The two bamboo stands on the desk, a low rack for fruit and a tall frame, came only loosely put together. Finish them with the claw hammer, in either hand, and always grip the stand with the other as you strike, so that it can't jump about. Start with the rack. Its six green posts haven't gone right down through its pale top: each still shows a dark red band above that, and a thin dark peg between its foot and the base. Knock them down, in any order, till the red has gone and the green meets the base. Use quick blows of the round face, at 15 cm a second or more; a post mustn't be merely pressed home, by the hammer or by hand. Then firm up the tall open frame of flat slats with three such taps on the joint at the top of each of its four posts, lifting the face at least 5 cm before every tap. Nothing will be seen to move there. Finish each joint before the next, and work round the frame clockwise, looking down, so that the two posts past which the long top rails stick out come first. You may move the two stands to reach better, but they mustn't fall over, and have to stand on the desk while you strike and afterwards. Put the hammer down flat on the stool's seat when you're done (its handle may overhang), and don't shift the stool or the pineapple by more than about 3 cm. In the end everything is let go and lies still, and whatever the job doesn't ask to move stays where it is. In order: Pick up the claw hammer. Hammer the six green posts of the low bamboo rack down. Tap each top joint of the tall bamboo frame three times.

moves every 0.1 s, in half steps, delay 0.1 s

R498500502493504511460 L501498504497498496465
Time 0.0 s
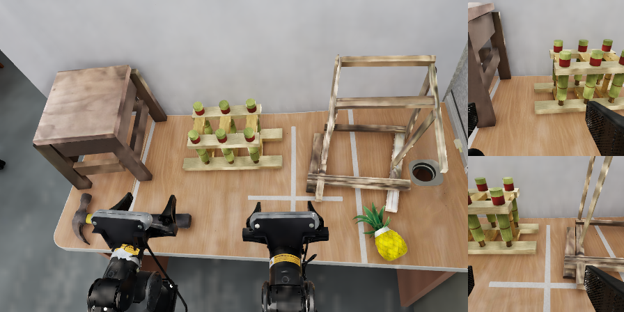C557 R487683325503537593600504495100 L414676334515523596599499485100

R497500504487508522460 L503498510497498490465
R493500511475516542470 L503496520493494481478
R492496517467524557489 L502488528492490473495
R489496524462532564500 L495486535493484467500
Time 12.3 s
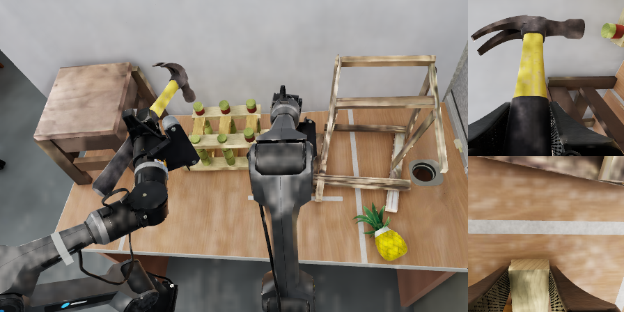C557 R485716370486599499491498400034 L423645367481518597512598484032

L547694564451488555490
L518622526468494535490
L480500489498496500490
L473434465513500474490
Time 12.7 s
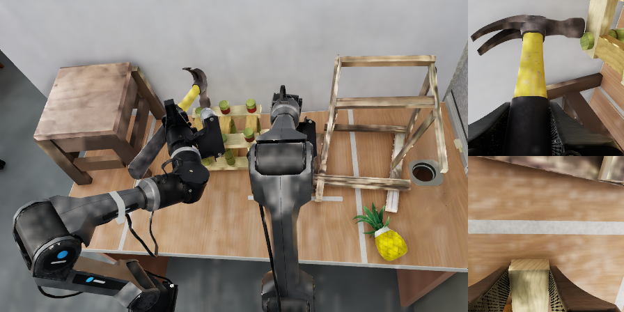C557 R485716370486599499491498400034 L431659377474526593497596473032

L477396461523502465490
L525416474519510473490
L571450486510518485490
L586580511481514523490
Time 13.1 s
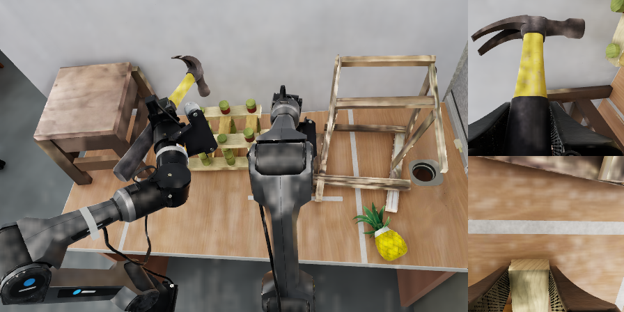C557 R485716370486599499491498400034 L432646373483521596511598481032

L583694529457506558490
L532626514473498538490
L484504488498496502490
L470432472507504475490
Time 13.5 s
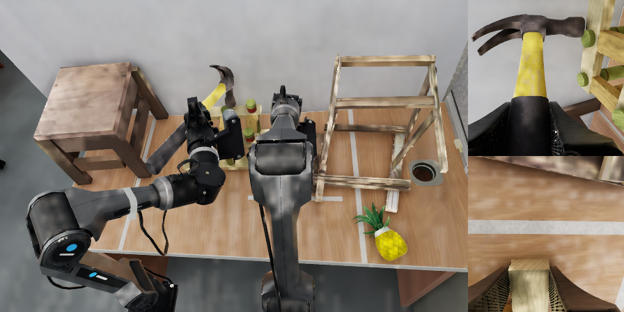C557 R485716370486599499491498400034 L445659377485526595495596473032

L476394471513508464490
L521408491508522473490
L566442509500536486490
L584578527474530520490
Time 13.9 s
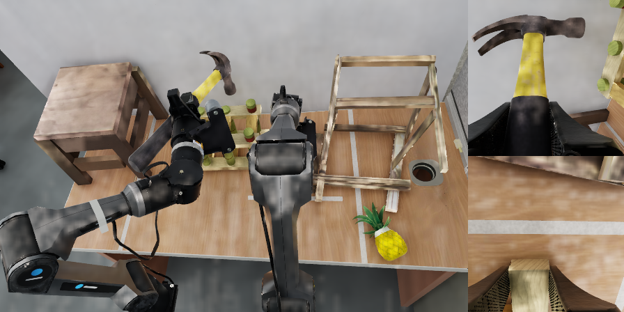C557 R485716370486599499491498400034 L445646374497523597507597477032

L581698535456518550490
L535630518472506534490
L487508492496500503490
L462434457507500479490
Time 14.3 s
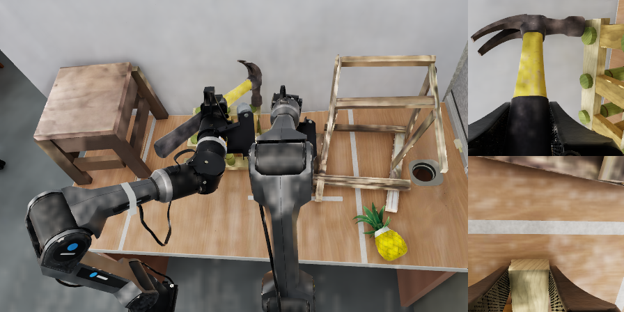C557 R485716370486599500491498400034 L457658379504533594492594468032

L449398436516500468490
L447420408518502467490
L446460386515506474490
L449504392508508481490
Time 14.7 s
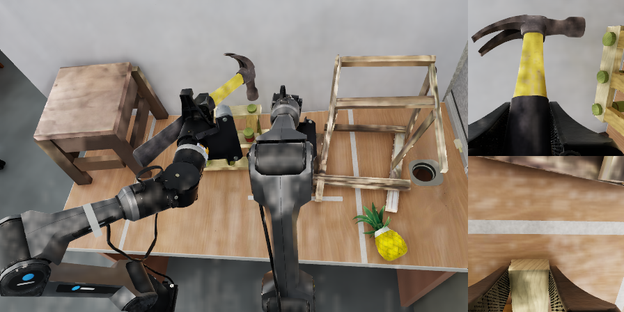C557 R485716370486599500491498400034 L452645369513524596505597475032

L455522409504508485490
L498606456490502530490
L540688495476496574490
L516616502484496547490
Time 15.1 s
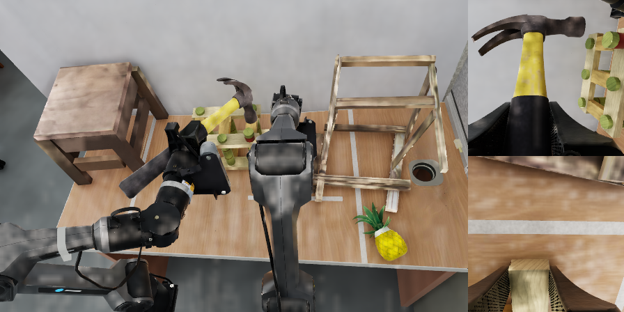C557 R485716370486599500491498400034 L451651356518523596501597476032

L475510491498498500490
L432442477505498463490
L411408472511496446490
L393434466511496450490
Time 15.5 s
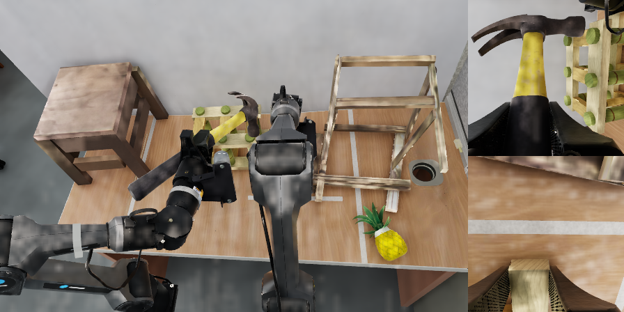C557 R485716370486599500491498400034 L450654355519525595499597475032

L380480462509498460490
L386524465506498471490
L405540468503498477490
L443532479500500486490
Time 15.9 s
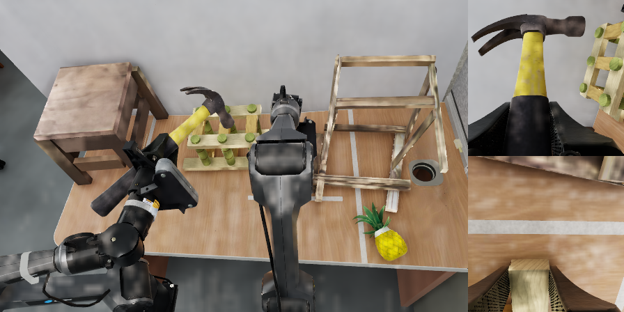C557 R485716370486599500491498400034 L432648349524512596524595482032

L473518492499500492490
L490510497
L500512498
L502512498
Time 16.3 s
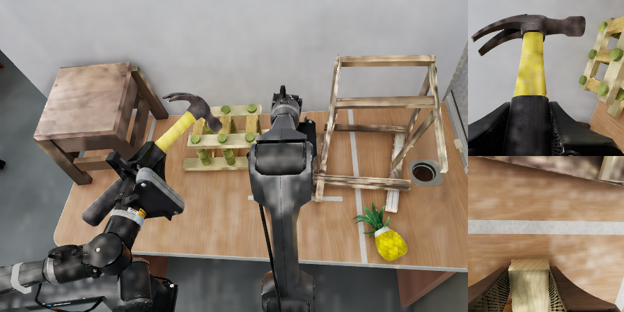C557 R485716370486599500491498400034 L427649347524510597531594483032

L502512498
L500510498
L500506500
hold
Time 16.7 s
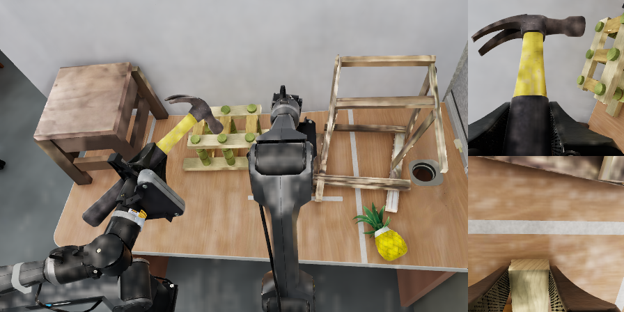C557 R485716370486599500491498400034 L427650347525510596529594482032

hold
hold
hold
hold
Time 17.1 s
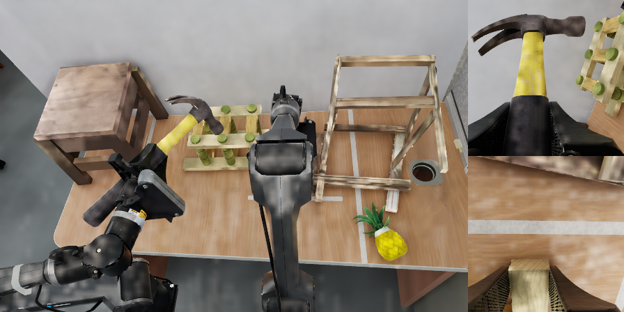C557 R485716370486599500491498400034 L427650347525511596529594482032

R498498500498500500508 L500498500
R498496500 L502498500
R498496500498500500523 L504494501
R498496500498500500522 L502492502500498498490
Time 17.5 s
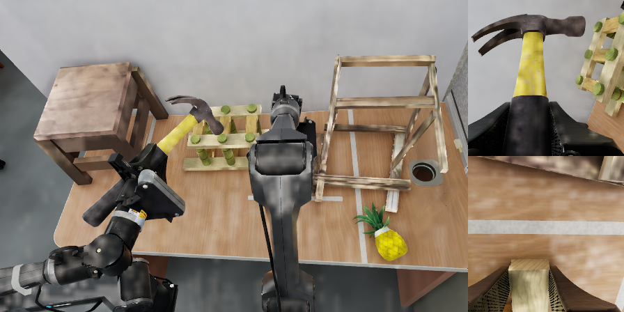C557 R485716370486599499491498400039 L427650347525511596529594482032

R500472502500502498513 L504486503497496494490
R501448506 L509480505497496492490
R500410502509512495500 L513472508496496488490
R500372498517520492500 L515466510496496486490
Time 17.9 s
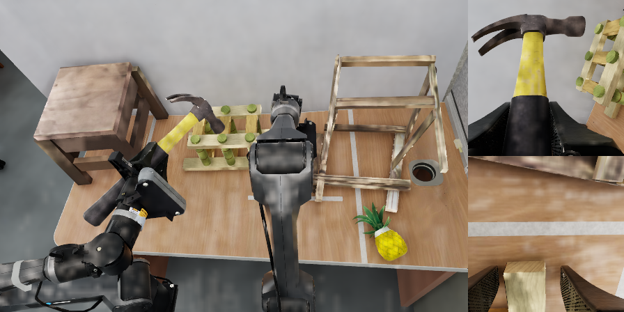C557 R485715369486599498489496401056 L428649347525511596531593481032

R500372488531514488500 L541434519490496473490
R500394474536502485500 L564406528485496462490
R506432467542480480500 L593390534482502458490
R510454472549464477500 L609390534484508460490
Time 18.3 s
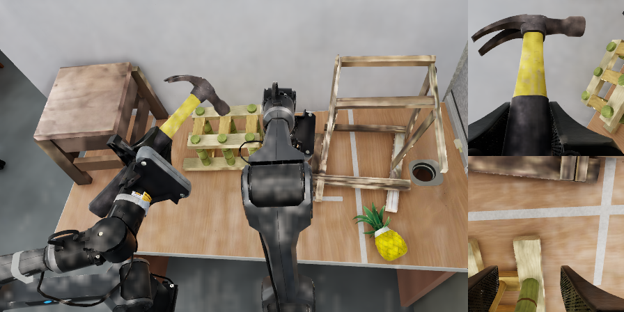C557 R485700366491599509483508402056 L432641350523513596542588478032

R514468482553450475500 L629406527488520473490
R517474490555442472500 L644420519490530485490
R524476497556440466500 L655438509496538501490
R530476500555442462500 L652444502501540508490
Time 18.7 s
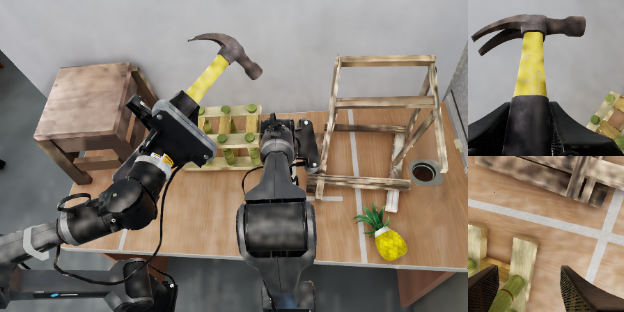C557 R487698360498594534512534407056 L453624356532516593553578468032

R543474502555448456500 L653452496508542515490
R551472505556454450500 L653454494513544520490
R561468504553460440500 L658460487519546524490
R569462503550466435500 L661464482524548525490
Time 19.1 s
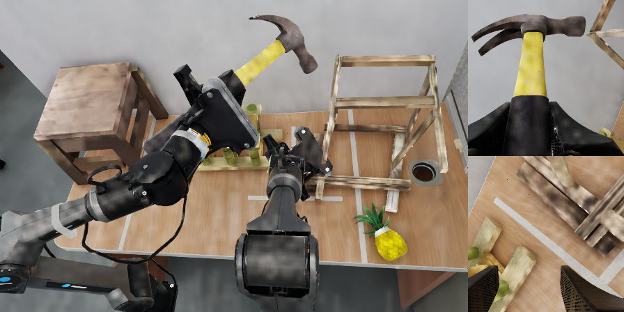C557 R493699358503582557548549427056 L477618357548518586537585462032

R571456501543470428500 L658468477528548525490
R570450499538472420500 L656468471531548524490
R570442499531476415500 L643468467533546520490
R572438496527482416500 L634466464535544518490
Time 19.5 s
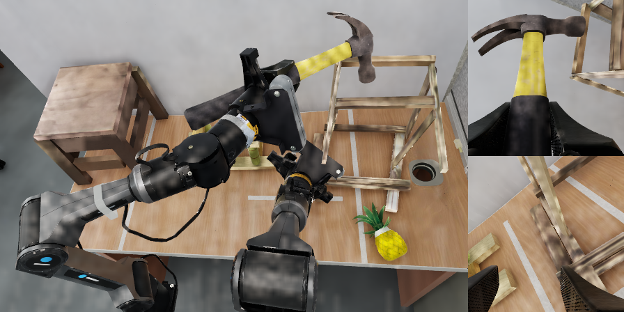C557 R502697356518565574576538448056 L502617356563517576512594469032

R559438500523486428500 L622464461534542514490
R545442502519490443500 L612464461534540512490
R527452504515494464500 L588464462527532506490
R515462506511498480500 L566464467521526503490
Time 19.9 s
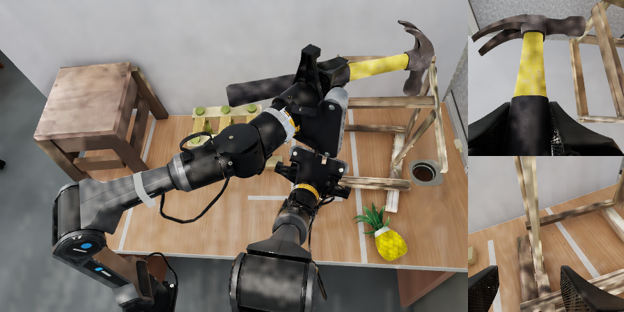C557 R510692354530551580589514457056 L519618354574514566495599484032

R509470507509500491500 L537462473512518496490
R507472509507500495500 L515460478505512491490
R505472509510500497500 L503460479498510488490
R505472509510502497500 L501460480496508486490
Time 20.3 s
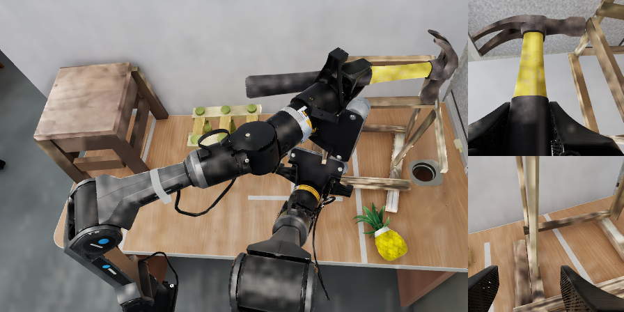C557 R511691354533548582591508459056 L528619352578513561487599494032

R505476507508502499500 L502460482496508486490
R503482508 L500460482496508486490
R501488506 L500464482496506488490
R499494504 L498474486495504491490
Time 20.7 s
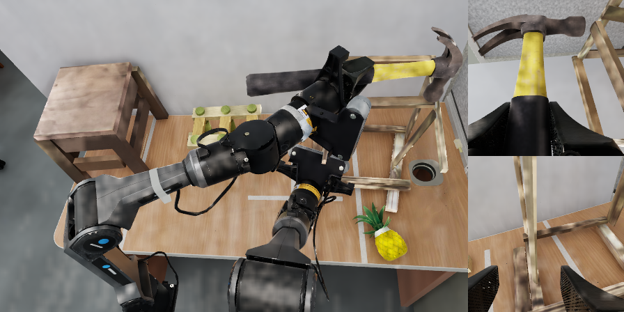C557 R512688355534545583591508458056 L528616351580512559489599495032

L497482492497502494490
L497492496
hold
hold
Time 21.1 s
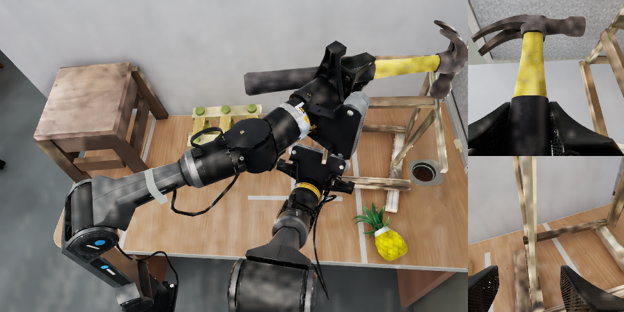C557 R512688355534544583590509458056 L528613350581510558493600493032

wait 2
R508510515500498500500
R514518532498496500500
R520526544
R521530550500494500500
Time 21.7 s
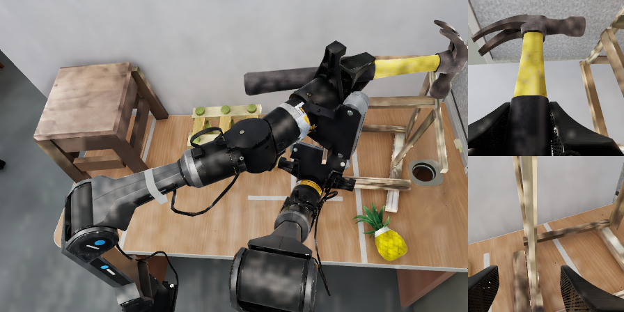C557 R513689358533545583591508459056 L528613350581509558493600493032

R517526540
R512522533
R507516519
R505510509
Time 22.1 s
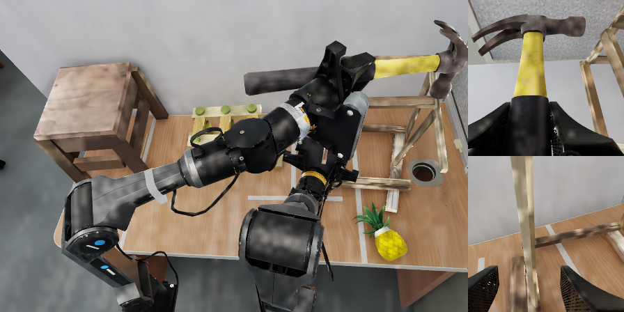C557 R516692364531545584592508461056 L528613350581509558493600493032

R504508503
R502506502
R502506502
R502506500
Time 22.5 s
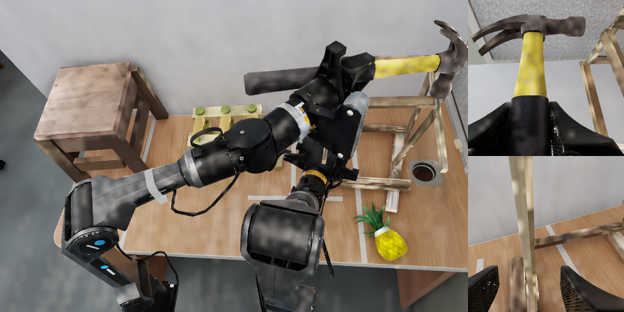C557 R516693365531545584592508461056 L528613350581509558493600493032

R502504500
hold
hold
hold
